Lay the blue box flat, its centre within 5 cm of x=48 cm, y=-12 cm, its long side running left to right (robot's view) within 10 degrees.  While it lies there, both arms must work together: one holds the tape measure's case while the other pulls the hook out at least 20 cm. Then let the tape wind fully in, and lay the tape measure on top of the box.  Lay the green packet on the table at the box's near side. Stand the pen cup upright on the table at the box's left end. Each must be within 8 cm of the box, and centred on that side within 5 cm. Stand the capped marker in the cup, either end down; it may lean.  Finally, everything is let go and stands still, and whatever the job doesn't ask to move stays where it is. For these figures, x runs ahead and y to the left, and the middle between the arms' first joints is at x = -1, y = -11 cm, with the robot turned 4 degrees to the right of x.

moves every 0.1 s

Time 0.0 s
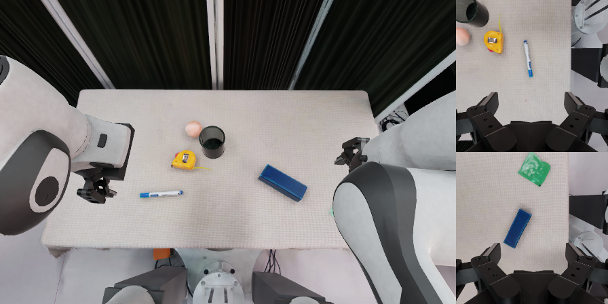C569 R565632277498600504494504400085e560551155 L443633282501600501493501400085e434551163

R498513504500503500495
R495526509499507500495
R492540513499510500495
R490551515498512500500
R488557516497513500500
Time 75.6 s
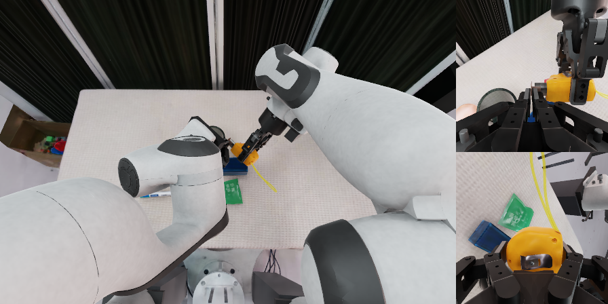C569 R517673305451571450450430449064e547559239 L503663314549571550572500430010e446544213

R499497496 L503496490501500499531
L502496491501500499520
L502495491501500499508
R502500503 L504495491
R502500503 L504495491
R502500503 L504495491
R502500503 L504495491
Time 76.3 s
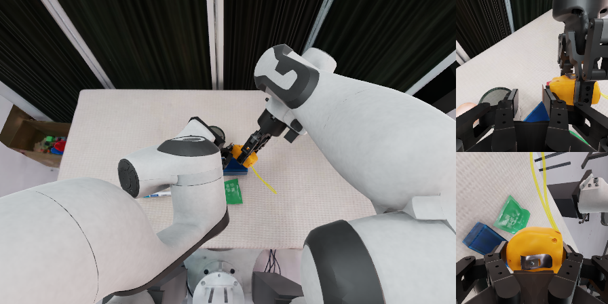C569 R517672304451570448452428449064e547559239 L502663314548572550572500431035e446544213

R502500503 L504495491
R502500503 L504495491
R502500503 L504496491
R501501504 L504497492
R501502504 L504498492
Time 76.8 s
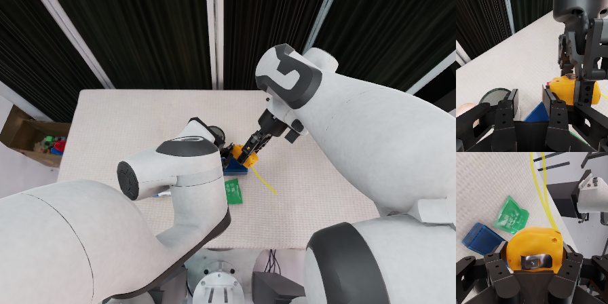C569 R517672304450570449452428449064e548558238 L502662313549571551572500431035e445544212

R501503504 L504499493
R501503505 L504499493
R501503505 L497489486
R501503505 L490479479
R501504505 L479472473499501501500
R502505506 L470467468498501501500
R502507505 L462465467497500501500
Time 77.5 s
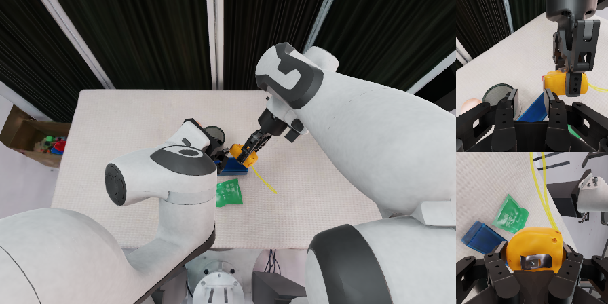C569 R517671304450570449452429449064e548558238 L498656308548573549571502429035e439543205

R502506503 L469473476
R500508503502501496490 L463483481496498501500
R498510504504501494490 L458493485494499504500
R495512503505501492490 L450498488491498507500
R496510499504501493490 L458500491493498505500e496506459
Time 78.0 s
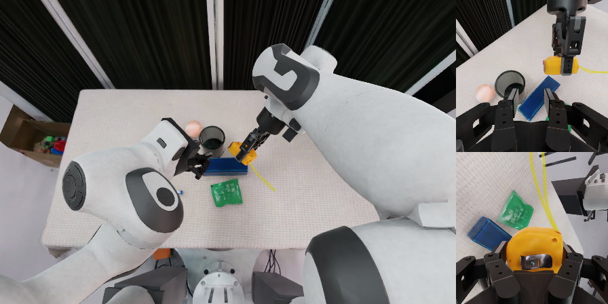C569 R516672306451573453450432446064e547558237 L486651303545577546570501428035e427543190

R495512497506500491490 L453502491492497505500
R495513496508500488490 L452502491492498507500
R495515496510500486490 L450502492490498508500
R496511495507500489490 L462501494492497506500
R495511494507500489490 L461500494492497506500
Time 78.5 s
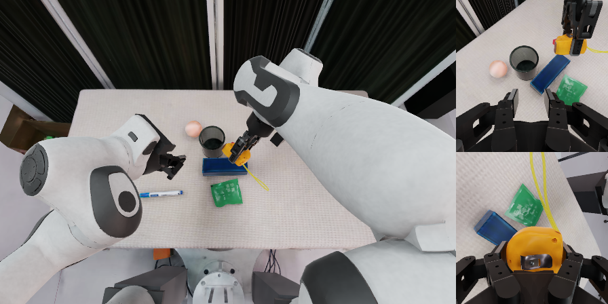C569 R512676307459582461443443440064e545556233 L470651301538584539570501429035e430545178

R497512496508500488490 L459502493492498507500
R497515498510501486490 L453503493490498509500
R498512496508500489490 L462501495493497507500
R496512495508500489490 L460499496492497507500
R497512496509500488490 L459499497492497507500
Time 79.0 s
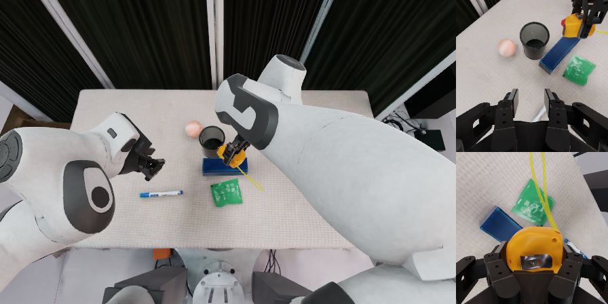C569 R509679308469590470437457435064e543554229 L456653298531590531570501428035e434546175

R497514498511500486490 L453499497490497509500
R498511497509500489490 L461498499492497507500
R496511497509500489490 L459498499492497507500
R496512498509500489490 L457500498491497508500
R496513500511500487490 L450501497489497510500e513496515
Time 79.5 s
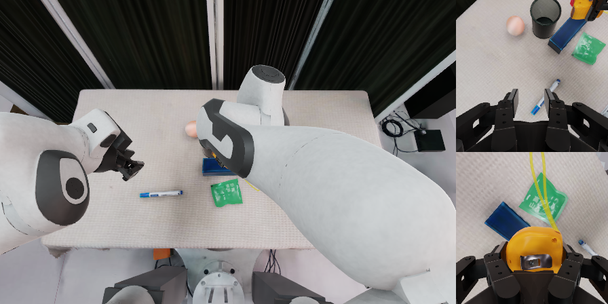C569 R506683308481596482433473431064e541553226 L443653296523594524569501428035e438546175

R497511498508500490490 L459501499491497508500
R496513498509500490490 L456502501491497508500
R497515499509500489490 L454504501490498509500
R497518501511501488490 L448506501488498510500
R499515500508500490490 L457506503490498508500
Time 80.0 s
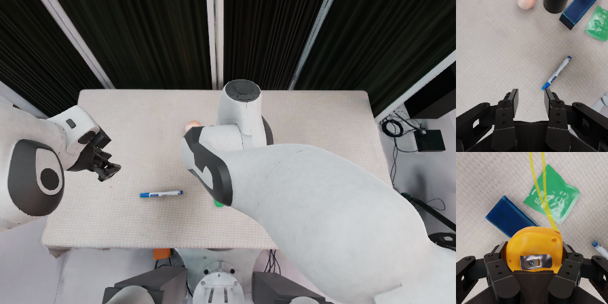C569 R503686308490599492431487429064e538553224 L430653294515597517570502428035e441546176

R500518500507500492490 L455506503489497508500
R503520502505500493490 L455506502489498508500
R506522505505500493490 L454506501489498508500
R506523506504500493490 L456505502490497508500
R506525506504500493490 L461505502491497507500
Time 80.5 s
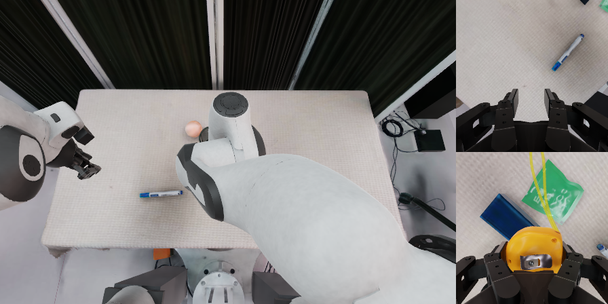C569 R500689307495600498430495429064e536553224 L416654293506600508570501428035e442544183

R506525506503500494490 L466504502492497506500
R506524506502500494490 L470504502493497505500
R507522506502500495490 L474503502494497505500
R506519507502500496490 L477503502494497504500
R505518507502500496490 L481503501495497504500
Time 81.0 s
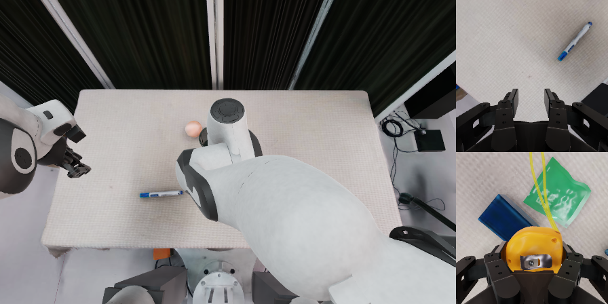C569 R501694307497600499430497428064e534555225 L410654293503600504569501428035e441543187

R504519506501500496490 L484503502496497503500
R504521506501500497490 L485503502496497503500
R503521506501500497490 L486503502496497503500
R502519506501500497490 L486502502496497503500
R501517506 L486502502496497502500
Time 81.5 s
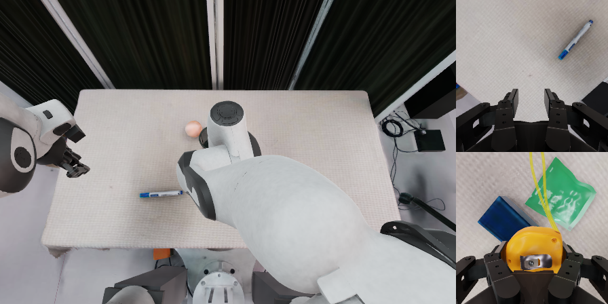C569 R502696307498600499430498428064e532556226 L409654293502600503569501428035e441543187

R500514506 L486502501496497502500
R500513506 L486503501496497502500
R500512507 L486503502497497502500
R500512507 L486503502497497502500
R500512506 L486503502497497502500
R500512507 L486503502497497502500
R500512506 L487503502497497502500
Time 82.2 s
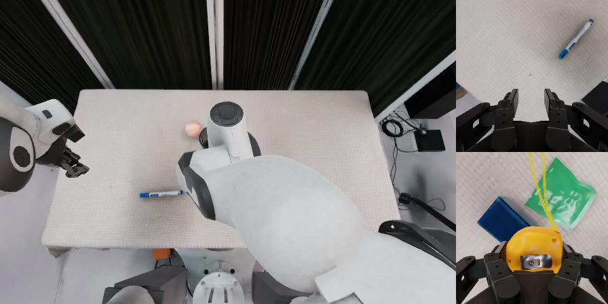C569 R502696307499600499430498428064e532556226 L408654293502600502570501428035e441543188

R500512506 L488503502497497502500
R500512506 L492502502497497502500
R500512506 L495501501498498501500
R500512506 L496500500
R500511506 L497500500
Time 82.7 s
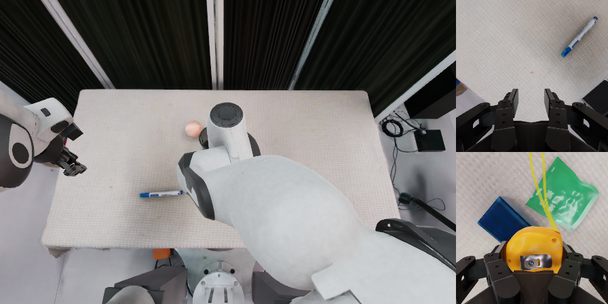C569 R502697307499600499430499428064e532556227 L407655294501600501571500429035e440543190

R499509506 L497500499
R498505505 L497500499
R498502503 L497500499
R498499501 L497500499
R498497500 L497500499
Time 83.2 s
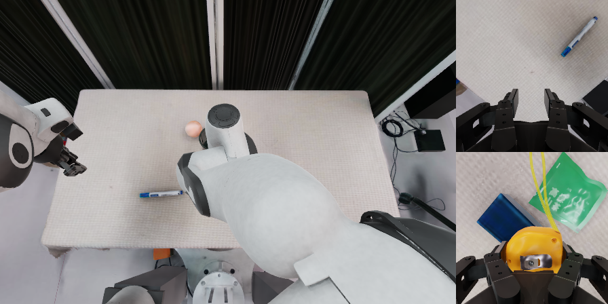C569 R502700309501600500431500428064e529558228 L407655294501600501571500429035e440543190

R498497500 L497500500
R499497500 L497499500
R499497500 L498500501
R499497500
R499497500
R499498500
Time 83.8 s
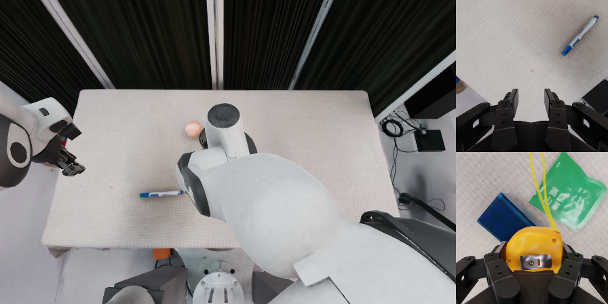C569 R502700309501600500431500428064e529558228 L406655294500600500571500430035e440543190

R499498499500501501521 L511503506500496500500
R499498499500501501521 L522506511500493500500
R500498499500501501521 L535510517500490500500
R500498499500501501516 L546512522500489500500
R500499498 L549513524501489500500
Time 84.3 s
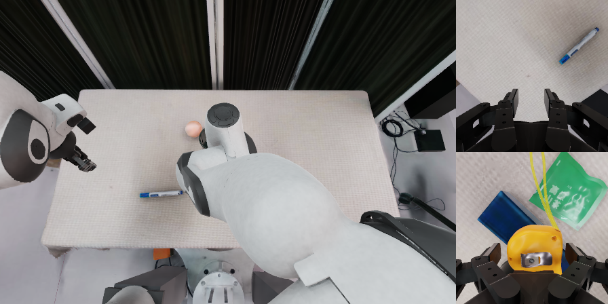C569 R502700309501600500430501428085e529558228 L412656296499600499577500437035e440543192

R500499497 L550514526502489499500
R501499497 L550514526502488498500
R501499497 L548514525502487498500
R501489497 L548513525502487497500
R501479497 L549513526502487497500
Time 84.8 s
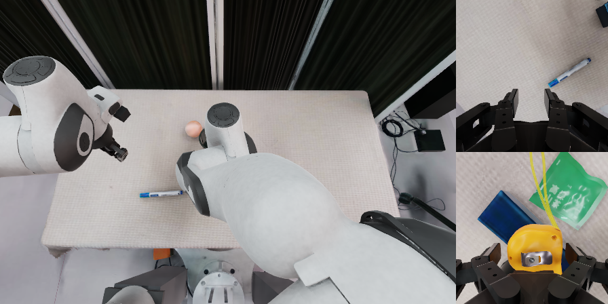C569 R502700309500600500430501428085e529558228 L427661303497600498586501449035e441542200

R501471497 L549513525502487497500
R506458496 L549513525502487497500
R512449494498499500500 L550513525502487497500
R517443493 L549513524502487497500
R530450495498497499500 L549513524502487498500
